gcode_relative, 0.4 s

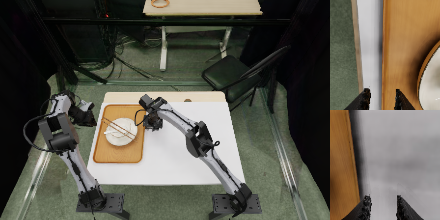R 371 97 36, 1 25 -97, -2 -97 -25, 27. L 385 414 67, 4 -34 -94, -2 -94 34, 26. Camera -142 -13 979, 56 3 -83, 1 -100 -3

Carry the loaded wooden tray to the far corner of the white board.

T1 G91 G1 X4.7 Y-5.0 Z-7.3 A-1.1 B-0.2 C-1.0 S26.3
T2 G91 G1 X0.0 Y-0.9 Z-1.4 A0.2 B-0.1 C0.2 S25.7
